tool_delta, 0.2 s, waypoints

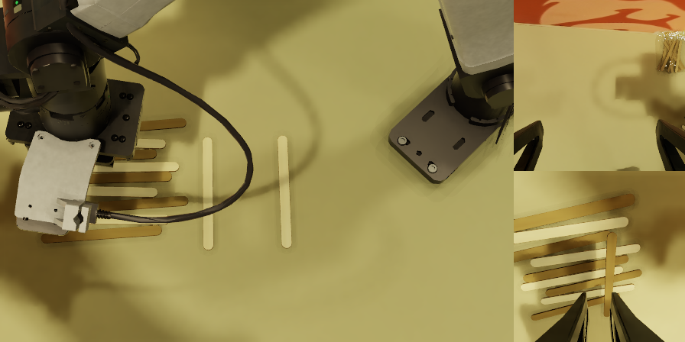R -158 683 257, -11 99 -2, -99 -11 11, 21. L -455 428 69, -33 88 34, 71 -1 70, 98. Camera 737, 0 94 33, 100 0 0

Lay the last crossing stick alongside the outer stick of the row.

R494517504501499502501 L500500500
